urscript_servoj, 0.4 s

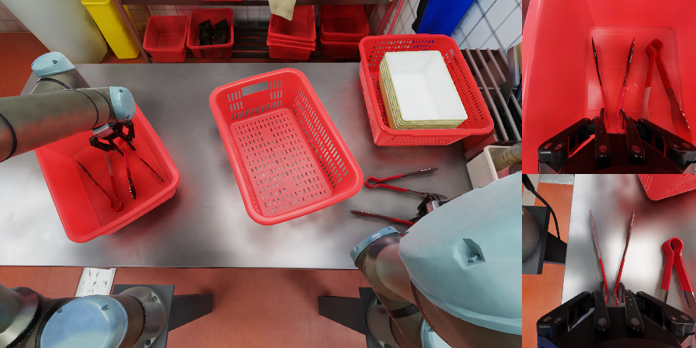R joints 30 -105 152 -127 -85 28, 240 -435 26, 0 19 -98, 100 3 0, 32. L joints 94 -68 111 -124 -96 -31, 494 468 32, -15 -11 -98, -58 81 0, 33. Camera 72 3 749, 42 2 -91, 1 -100 -1
servoj([0.5168, -1.8352, 2.6457, -2.2187, -1.4884, 0.4933]) # right
rq_move(161) # right
servoj([1.6347, -1.1904, 1.9344, -2.1653, -1.6787, -0.5375]) # left
rq_move(159) # left

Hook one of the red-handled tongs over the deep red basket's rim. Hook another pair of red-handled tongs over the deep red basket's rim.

servoj([0.5184, -1.8267, 2.6580, -2.2401, -1.4880, 0.4936]) # right
rq_move(255) # right
servoj([1.6335, -1.1843, 1.9420, -2.1795, -1.6791, -0.5388]) # left
rq_move(255) # left
